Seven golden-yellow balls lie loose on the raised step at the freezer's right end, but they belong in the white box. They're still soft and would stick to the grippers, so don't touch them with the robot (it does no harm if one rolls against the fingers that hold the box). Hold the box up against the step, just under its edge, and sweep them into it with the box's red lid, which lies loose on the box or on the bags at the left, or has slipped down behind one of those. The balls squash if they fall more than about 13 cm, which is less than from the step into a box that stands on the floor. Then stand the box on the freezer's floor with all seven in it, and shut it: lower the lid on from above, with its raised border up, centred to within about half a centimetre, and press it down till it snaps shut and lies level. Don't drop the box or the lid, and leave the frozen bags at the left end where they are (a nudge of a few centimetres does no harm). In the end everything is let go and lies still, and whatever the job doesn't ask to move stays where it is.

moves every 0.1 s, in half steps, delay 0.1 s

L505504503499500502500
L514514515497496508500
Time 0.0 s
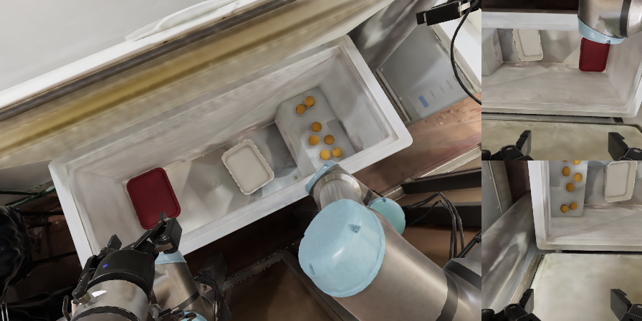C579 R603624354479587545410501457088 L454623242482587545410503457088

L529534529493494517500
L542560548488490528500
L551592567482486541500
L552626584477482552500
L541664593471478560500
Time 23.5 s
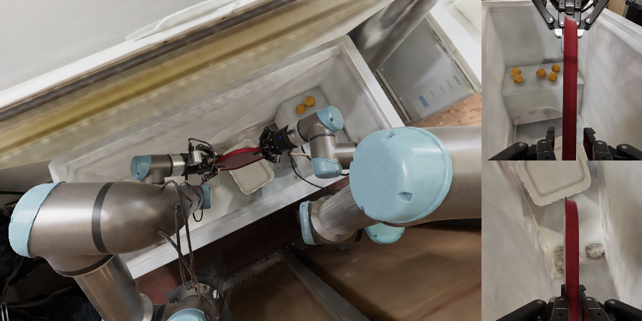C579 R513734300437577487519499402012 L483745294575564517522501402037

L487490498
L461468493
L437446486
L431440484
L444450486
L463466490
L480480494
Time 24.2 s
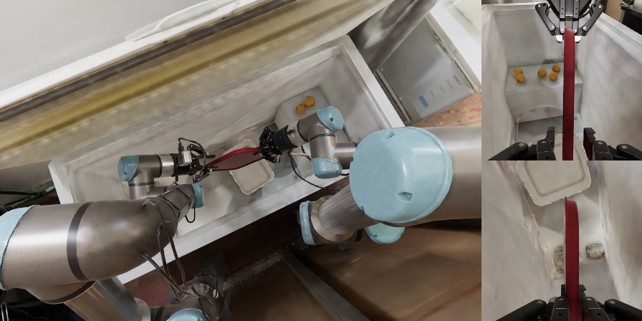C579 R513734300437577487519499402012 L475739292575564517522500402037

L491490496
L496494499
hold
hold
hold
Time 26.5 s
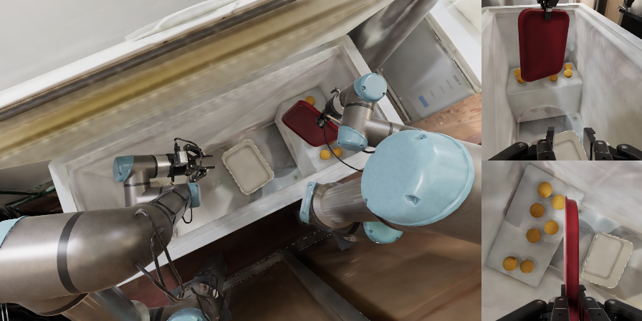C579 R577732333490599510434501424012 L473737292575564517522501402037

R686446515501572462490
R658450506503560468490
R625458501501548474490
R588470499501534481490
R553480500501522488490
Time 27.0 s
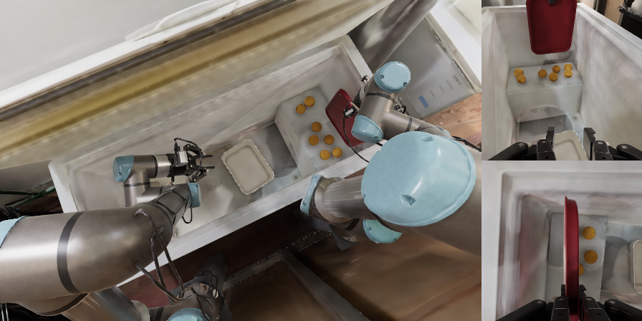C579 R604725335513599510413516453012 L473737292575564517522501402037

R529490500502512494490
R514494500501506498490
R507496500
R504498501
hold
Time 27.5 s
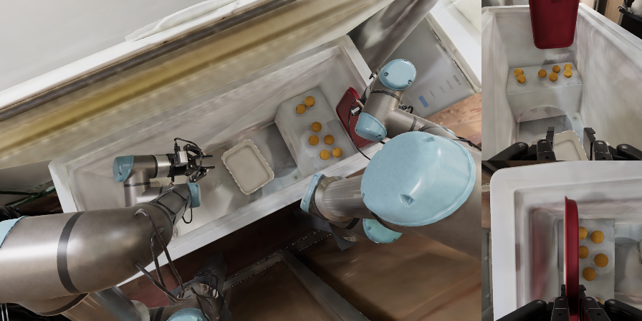C579 R609723335517598509411519459012 L473737292575564517522500402037

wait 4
L502510504501502503500
L505536518504508508500
L509580537510520514500
L514632561514532522500
L522690578519548530500
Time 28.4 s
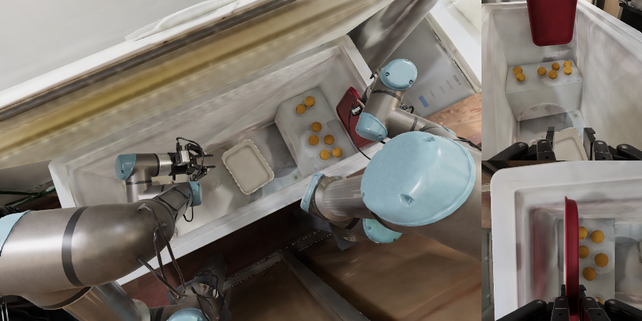C579 R609723335517598509411519459012 L474741293574566516518503402037

L532746585522562535500
L527706567517552528500
L534742560520560531500
L538776548521570533500
L532726534518556527500
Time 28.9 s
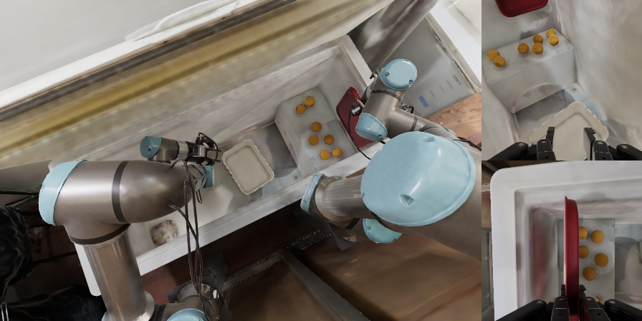C579 R609723335517598509411519459012 L478772305565576504490513401037

L536766522519568530500
L535792505519576530500
L528738498515562525500
L528762480515570525500
L525770464513574523500
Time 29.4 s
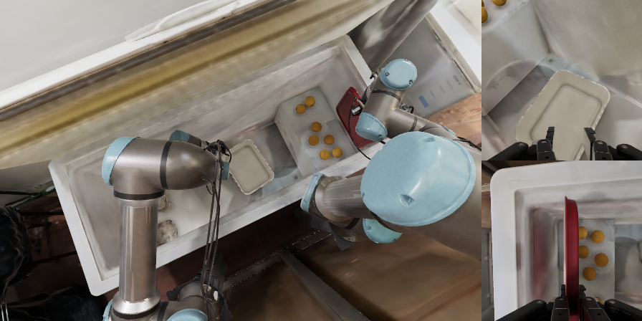C579 R609723335517598509411519459012 L483811308552585491455518413037

L518714466509560518500
L514720454509562518500
L509708448509560516500
L506692446507556514500
L502654451505546511500
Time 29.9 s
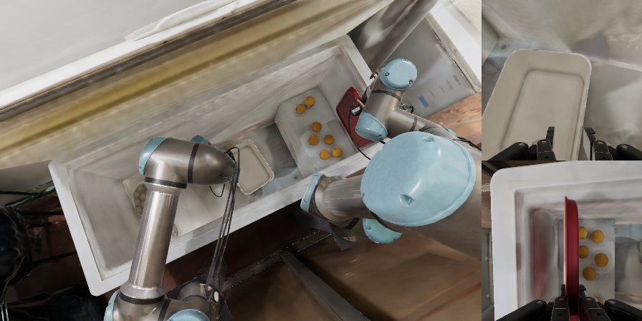C579 R609723335517598509411519459012 L486845303538590481427517434037

L500604464504530508500
L500562476502518504500
L499534487501510503500
L500516493
L499508497
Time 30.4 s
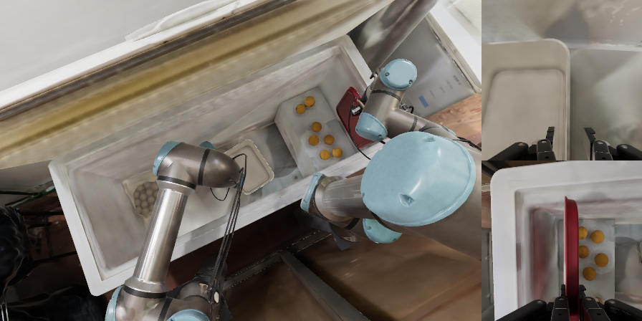C579 R609723335517598509411519459012 L486861298531592477417515447037

L499504497
hold
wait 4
L509520494
L525560481
L532580474
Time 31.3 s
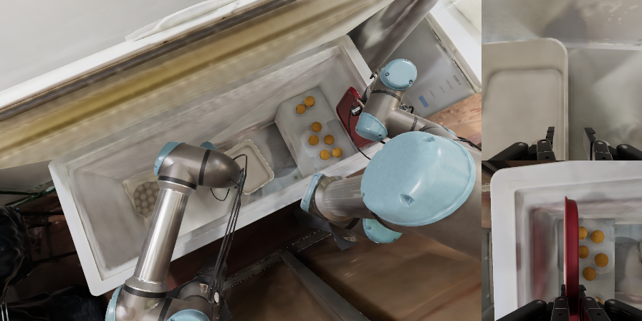C579 R609723335517598509411519459012 L486862297531592477416514448037

L529572476
L521552483
L511530491
L506514495
L503506499
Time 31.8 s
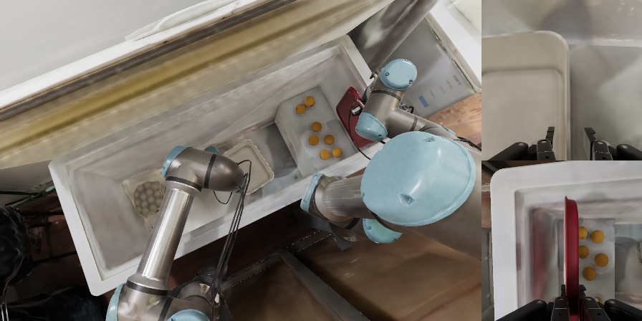C579 R609723335517598509411519459012 L489871294530592477416514448037

hold
hold
hold
L500498500500498500463
L500498500500498500463
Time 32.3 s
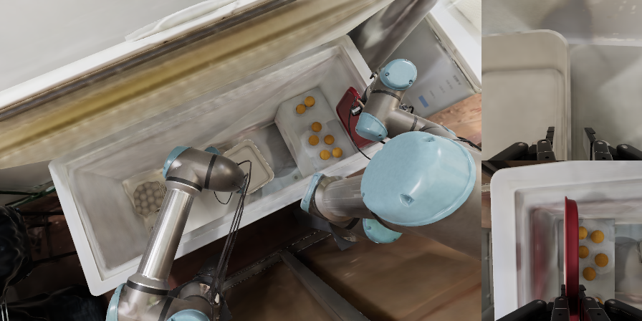C579 R609723335517598509411519459012 L490872294531592477416515447037

L500498500500498500463
hold
L498498499500500500476
L500498500500500500491
L511496502500500500495
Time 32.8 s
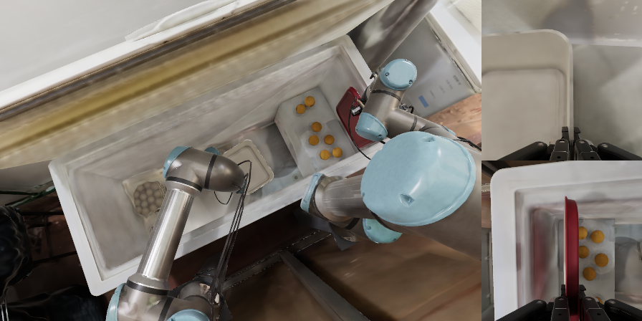C579 R609723335517598509411519459012 L490872294531592477417515447005

L523494506500500500495
L533490508500500500495
L543488512
L547486513
L549486514
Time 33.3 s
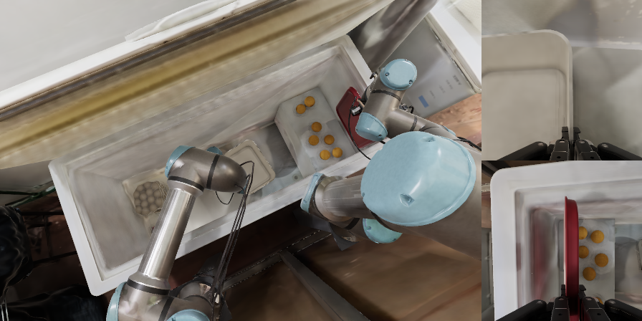C579 R609723335517598509411519459012 L493871294531592477417514447005

L550486515
L550486515
L541488514
L535484512
L531480511501502498495
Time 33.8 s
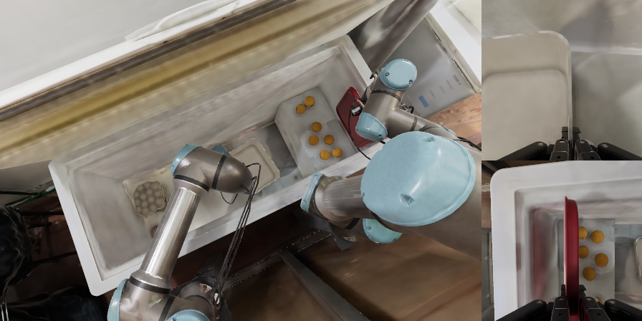C579 R609723335517598509411519459012 L499869295531592476417514447005

L541464514501504498495
L551448513501506496495
L571426517499508494495
L586406520499510494495
L601390523499512494495
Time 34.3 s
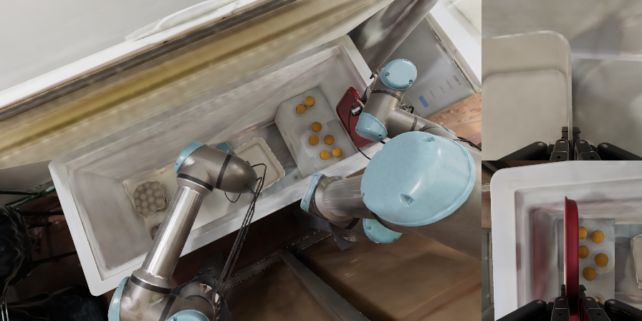C579 R609723335517598509411519459012 L506863297531592476416515448005

L610380524497514493495
L614376524497514493495
L617374524498514492495
L606386522500512493495
L596396519499510494495
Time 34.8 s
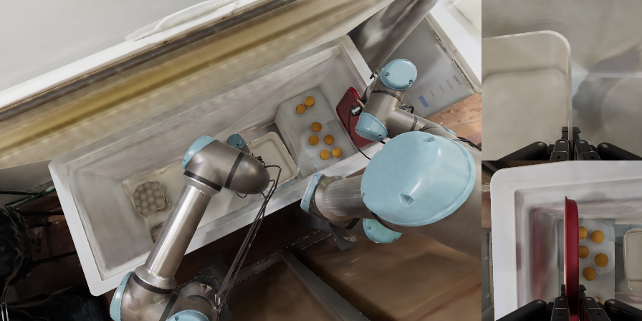C579 R609723335517598509411519459012 L521846300532591473413517454005

L576418516499508494495
L559436513499506497495
L539458510
L524474507
L514486505
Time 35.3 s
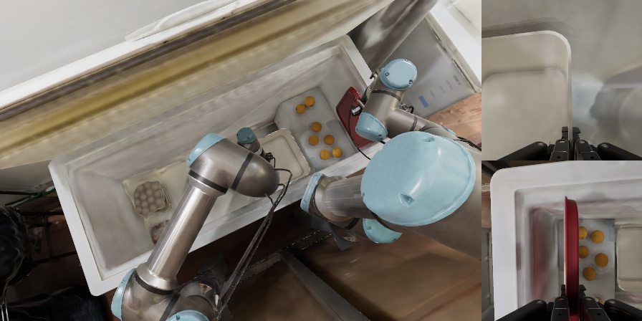C579 R609723335517598509411519459012 L532835302533590471412519457005

L509492504
L505496503
L503498502
hold
hold
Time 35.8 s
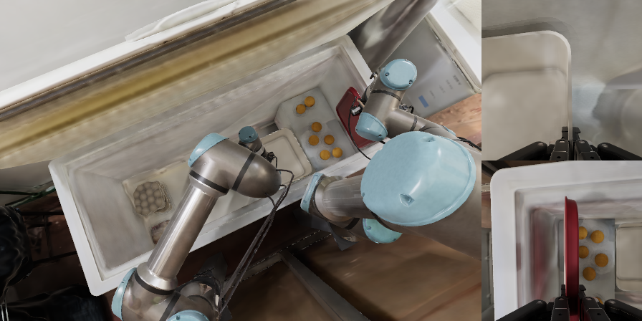C579 R609723335517598509411519459012 L533833302533590471411519458005

hold
R500512500
R500524500
R502536501
R502544501
R502546501
R500548500
R500550500
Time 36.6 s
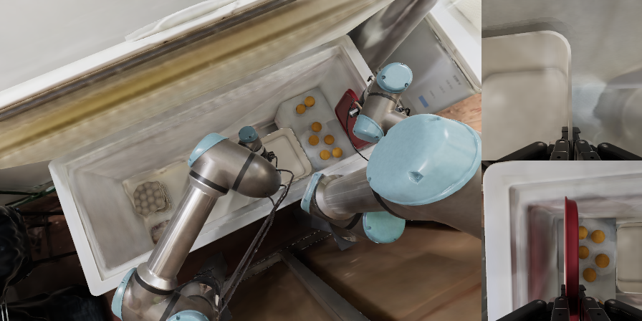C579 R609728336517598509411519459012 L533833303533590471411519458005

R500542500
R500542500
R500542500
R500544500
R500548500499498497490
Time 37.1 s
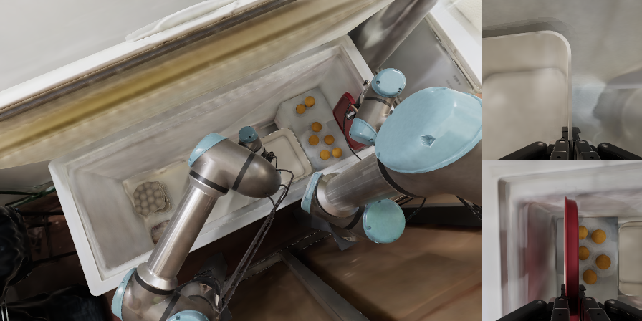C579 R609735336517598509411519459012 L533833303533590471411519458005

R502550501
R502550501
R500550500
R500542500
R500542500
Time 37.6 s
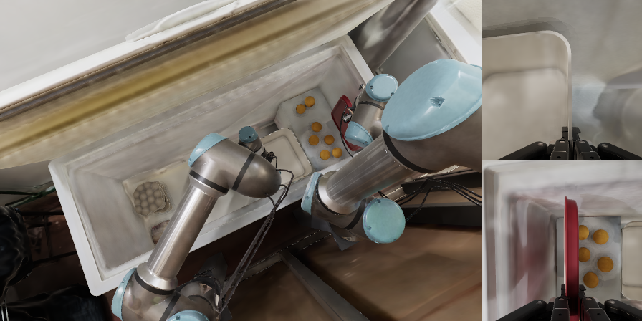C579 R609742336518598509411520459012 L533833303533590471411519458005

R500542500
R500544500
R500548500
R500548500
R500550500
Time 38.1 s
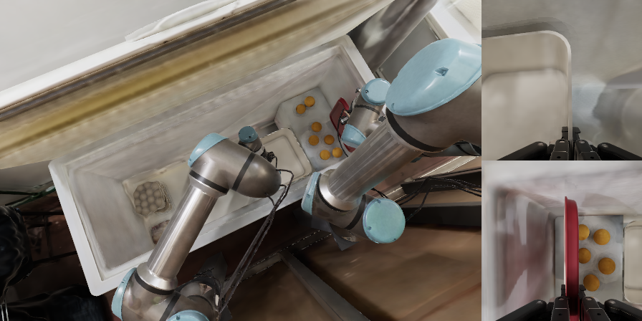C579 R609748336518598509411520459012 L533833303533590471411519458005

R500550500
R500542500
R489528495499500502490
R480516491498500503490
R469508486498500506490
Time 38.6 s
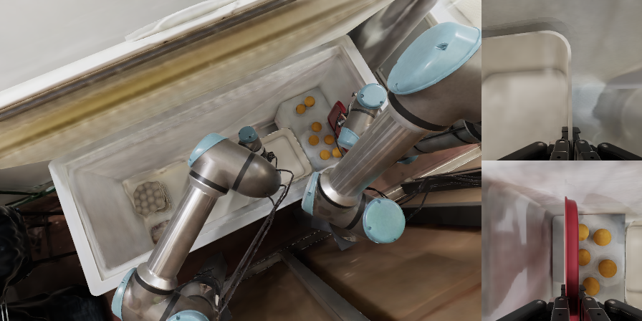C579 R609755336518598509411520459012 L533833302533590471411519458005

R461502483497500508490
R456500480497500508490
R456498480497500508490
R456496480497500508490
R464496485
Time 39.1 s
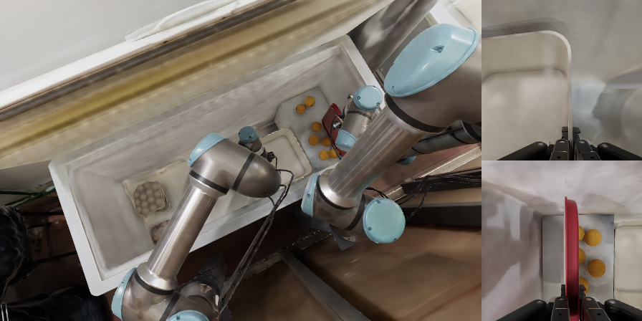C579 R604756333514599507410516458012 L533833302533590471411519458005

R464496485
R462496484498500506490
R459496482498500506490
R456496480497500508490
R455496481497500508490
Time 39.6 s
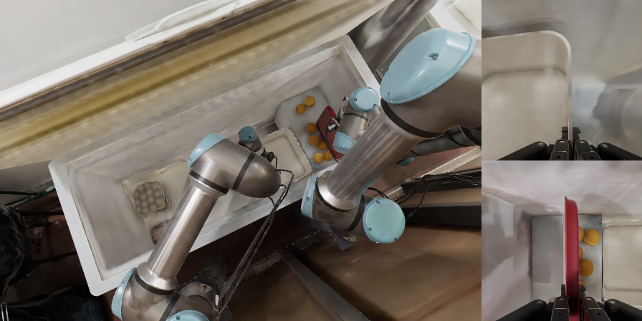C579 R598755330511599506410512458012 L533833302533590471411519458005

R453496480497500508490
R453494480497500508490
R462496484498500506490
R462496484497500505490
R462496484497500505490
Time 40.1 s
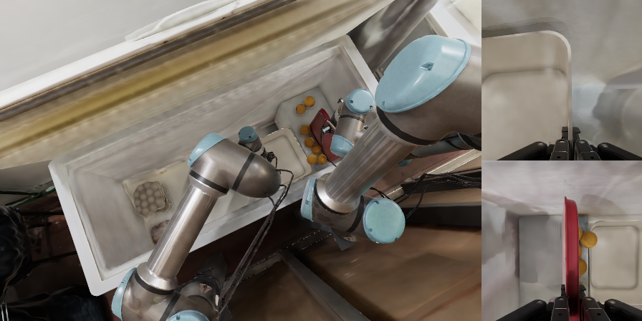C579 R591755327507600504410508458012 L533833302533590471411519458005

R461496483497500508490
R457496481497500508490
R456494480497500508490
R453494480497500508490
R453494480497500508490
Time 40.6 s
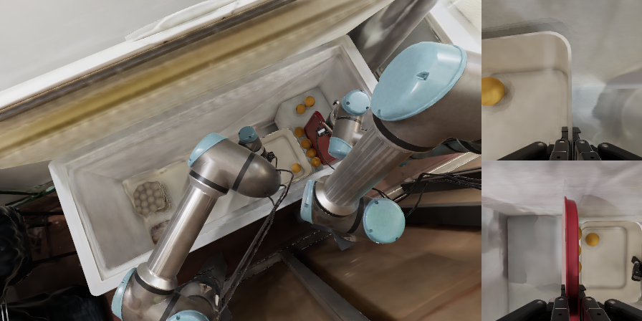C579 R585755324504600502409504458012 L533833302533590471411519458006

R464496485498500506490
R474452492
R484410499
R490374515502500497490
R494350530505500493490
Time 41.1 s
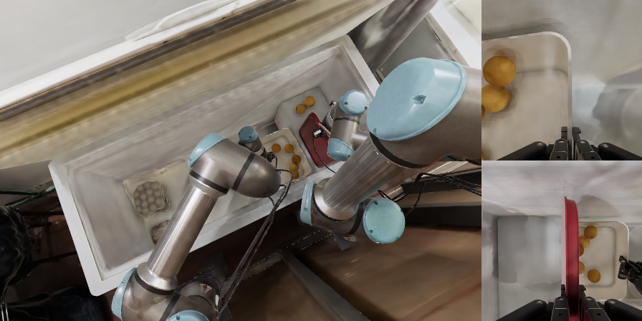C579 R580750322501600501409501458012 L533833302533590471411519458006

R496378527505500493490
R498412521503500495490
R498448513
R500472507
R501486506
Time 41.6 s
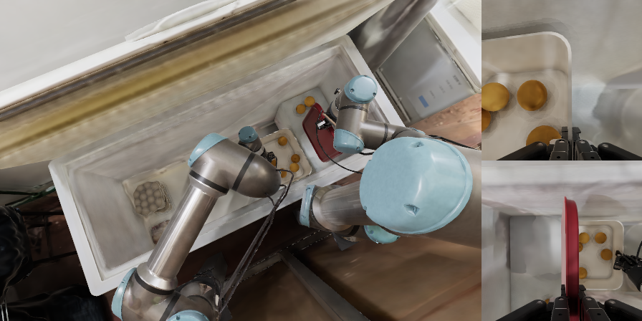C579 R580735325503600502409503458012 L533833302533590471411519458006

R499492504
R501494503
hold
hold
hold
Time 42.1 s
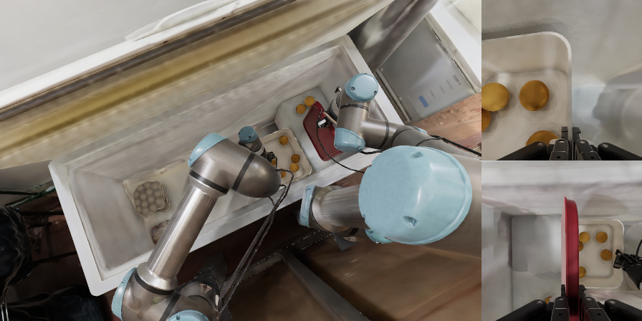C579 R580733326503600502409504458012 L533833302533590471411519458006

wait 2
R510502524499500497490
R534498586503500492490
R564500662505500486490
R588506727506500480490
R576508694504500483490
R578518701504500483490
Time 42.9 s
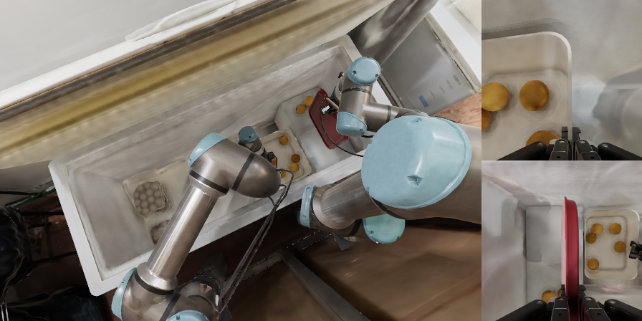C579 R586732342508600504410509458012 L533833302533590471411519458006

R563520664505500486490
R545518618502500489490
R529514575502500494490
R515510542
R506506519
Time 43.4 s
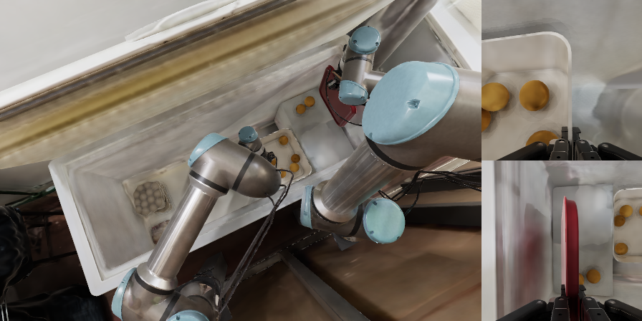C579 R595734364515599506410516459012 L533833302533590471411519458006

R503504509
R501504503
hold
hold
hold
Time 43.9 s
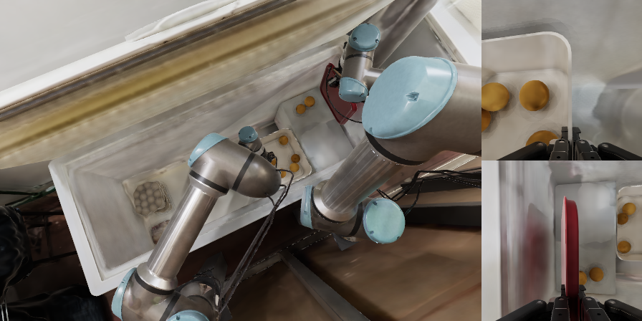C579 R595735366515599507411517459012 L533833302533590471411519458006

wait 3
R499512502 L496500509
R498522503 L492502519503500499495
R498534506 L488502525504500501495
R497542508 L485504533
R496546509 L482506534506500502495
R495548511 L482508534505502503495
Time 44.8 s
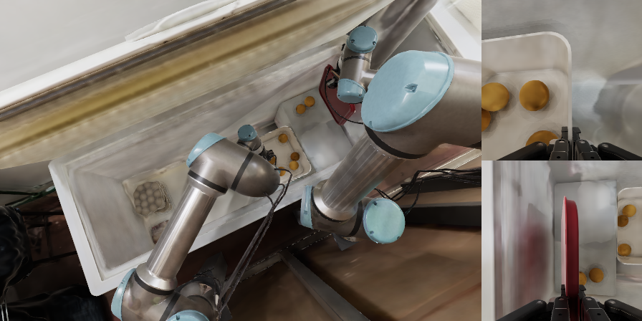C579 R595739367515599506411516458012 L532833306533590472411520458006

R497548512 L482508534505502503495
R498538511 L485508526
R498538511 L485508526505500503495
R498538511 L484508528
R497542512 L483508529505500503495
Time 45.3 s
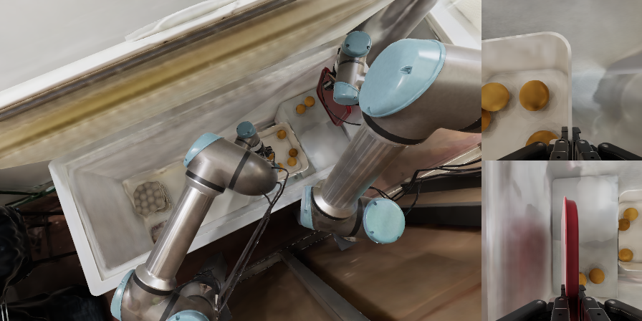C579 R594745368515599506411516458012 L530834311532591475411520459006

R497544512 L481508531505500503495
R495546514 L482508534505500503495
R495546514 L482508534505500503495
R495548514 L482508534505500503495
R498538511 L485508526
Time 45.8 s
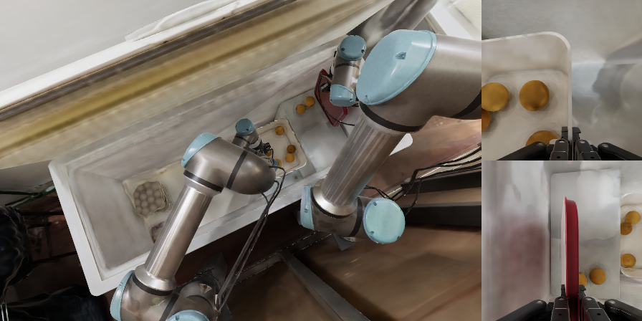C579 R594752369515599506411516458012 L528834316531593478411520459006

R488526504501500503490 L485508526505500503495
R477514494 L484508528
R466506489498500506490 L483508529506500502495
R460502485498500506490 L481508531506500502495
R457500481497500508490 L480508533506500502495
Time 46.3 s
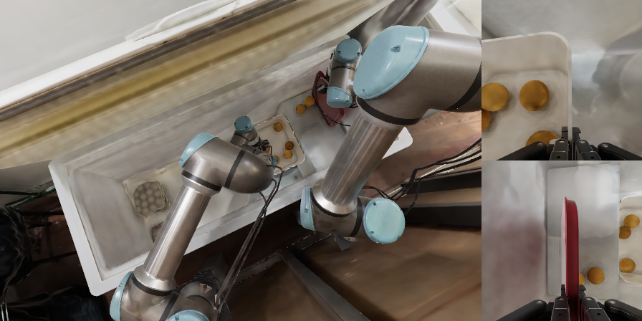C579 R591756370514599506410515458012 L526835320529593480410520460006

R456496480497500508490 L482508534506500502495
R455494481497500508490 L482508534505500503495
R462494484498502506490 L485508526
R462494484498502506490 L488508518
R462494484498502506490 L492508509
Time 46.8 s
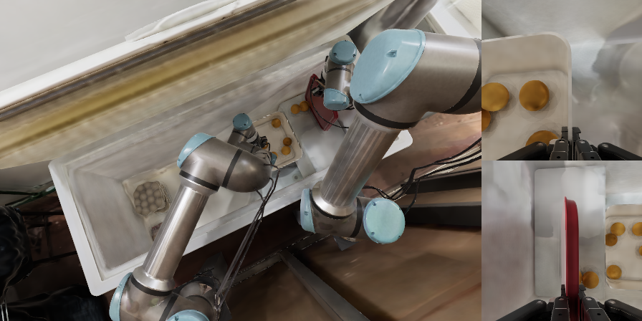C579 R585756366510599504410511458012 L524835326528594483410520461006

R461494483498500506490 L495506504
R456492482497500508490 L497506501
R455492481497500508490 L497506498
R455492481497500508490 L497504498
R455494481497500508490 L498504499
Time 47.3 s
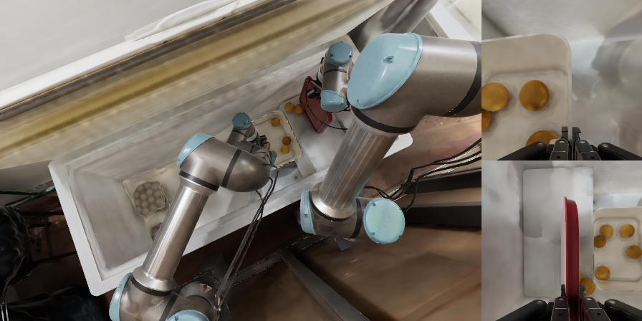C579 R579756364507600502410507458012 L523836327528595483410520461006

R462494484498500506490
R462494484498500506490
R462494484498500506490
R458494484497500508490
R456494482497500508490
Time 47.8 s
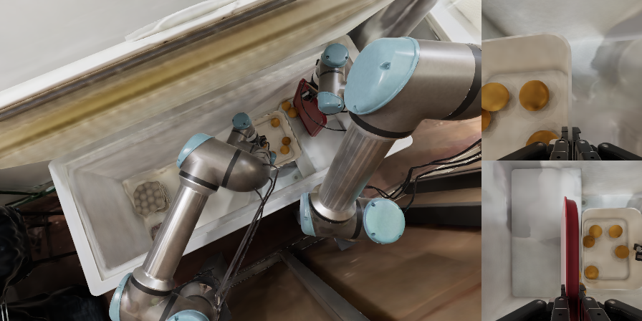C579 R573755361504600501409503458012 L523836326528595483410519461006

R455494481499500509490
R455494481499500509490
R456494482497502508490
R462494484498502506490
R473486486498502506490
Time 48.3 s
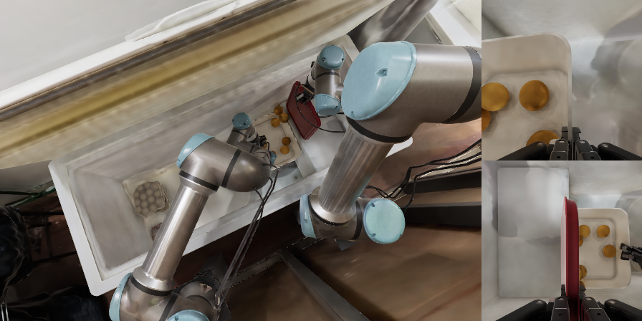C579 R566755358499600499409499458012 L523836326528595483410519461006

R481480489
R488474492498500506490
R492472494
R495472494
R496474495499500504490
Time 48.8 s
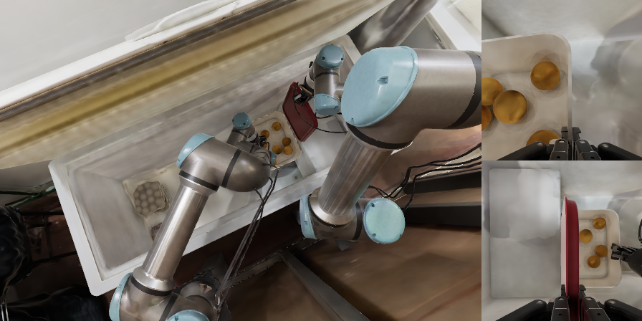C579 R563753356497600498409496458012 L523836326528595483410519461006

R498476496
R498478496
R499478497499500504490
R499480497
R498482499
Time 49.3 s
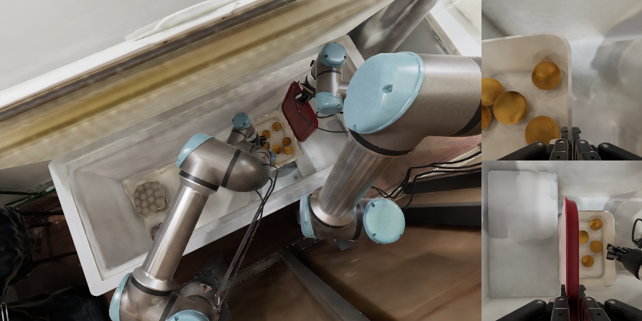C579 R563750355495600497409494458012 L523836327528595483410519461006

R498484499
R498484499
R498486499501500503490
R498486499
R500488500
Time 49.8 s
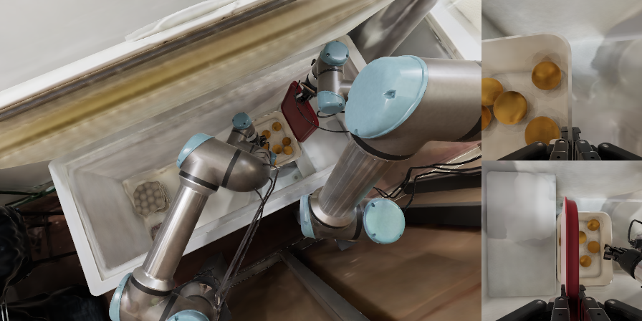C579 R562748354494600496410493458012 L523836327528595483410519461006

R500488500
R500488500499500502490
R500488500
R500488500
R499488502
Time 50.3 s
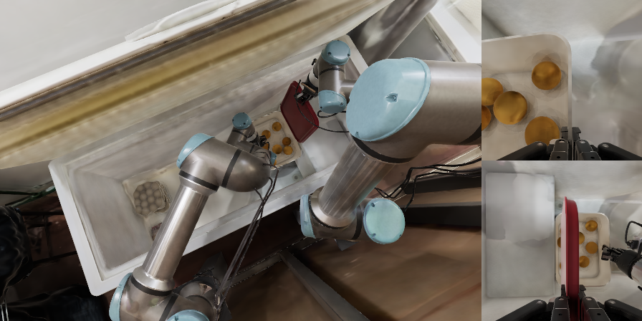C579 R562747354493600496410492458012 L523836327528595483410519461006

R501486503
R501486503501502503490
R501488503
R501490503
R501492503
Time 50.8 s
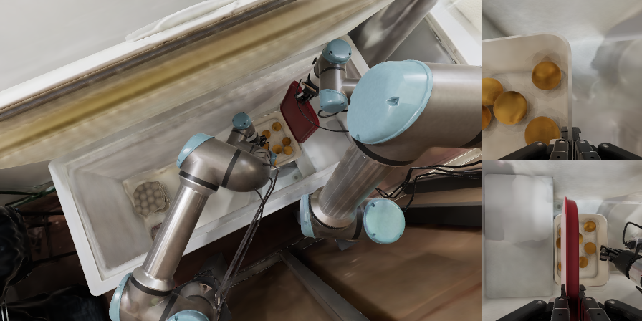C579 R562746353492600495410491458012 L523836327528595483410519461006

R501494503
R501494503
R501496503
hold
hold
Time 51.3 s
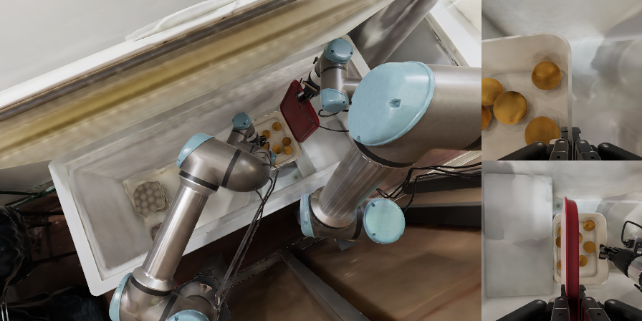C579 R562745354491600496409490459012 L523836327528595483410519461006

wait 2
L497502498502502501495
L488508497502508501495
L474518492503516502495
L457530488504526505495
L439544480504534508495
L423558472503544509495
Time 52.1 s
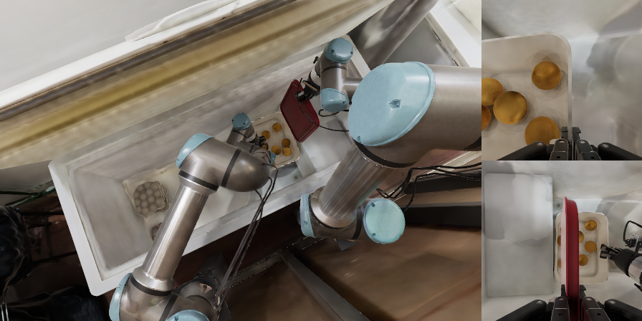C579 R562744354491600496409490459012 L521837326526595483408519466006

L409566467502554511495
L396574461500562510495
L385578456498570511495
L377582450496576509495
L371582444494580508495
